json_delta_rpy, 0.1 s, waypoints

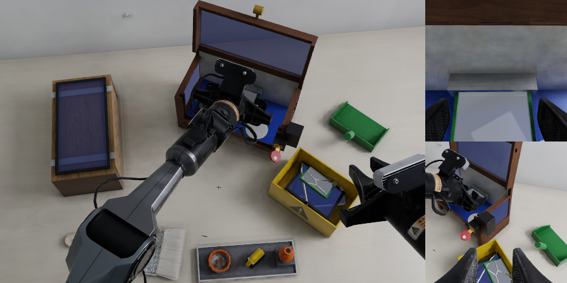R 261 -236 274, 85 22 -48, 24 -97 -1, 30. L 529 -94 86, 66 -37 -66, -50 -87 -1, 77. Camera 4 33 950, 44 -6 -89, -13 -99 0

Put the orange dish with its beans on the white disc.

{"right": {"position": {"x": -0.1, "y": 0.3, "z": -0.3}, "rotation": {"roll": 0.0, "pitch": 0.2, "yaw": 0.2}, "grip": 0.31}, "left": {"position": {"x": -37.4, "y": 15.1, "z": 23.4}, "rotation": {"roll": 0.4, "pitch": 0.6, "yaw": 0.4}}}
